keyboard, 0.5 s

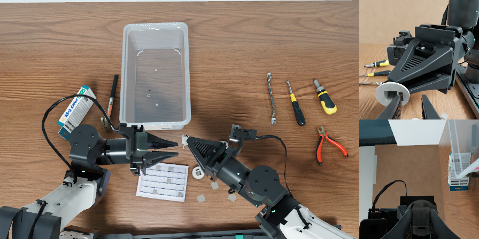R 5 721 205, -78 4 62, 2 100 -4, 16. L -37 716 189, 100 0 3, 3 -3 -100, 19. Camera 926, -3 94 34, 100 3 0

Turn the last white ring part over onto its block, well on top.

R> r1 x6 L> d20 r6 w25 i1 l1 z29
